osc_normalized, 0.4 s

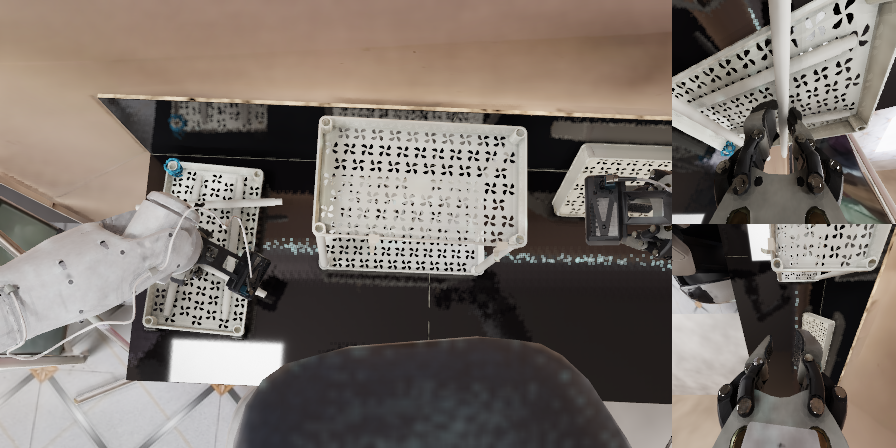R 300 -341 355, 4 27 -96, 99 -15 0, 30. L 351 224 65, 0 0 -100, -85 52 -1, 12. Camera 189 14 1064, 20 -2 -98, -10 -99 0

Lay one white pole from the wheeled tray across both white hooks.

[0.000, 0.000, 0.000, 0.000, 0.000, 0.000, 0.49, 0.004, 0.000, 0.002, -0.004, 0.002, 0.001, 1.00]
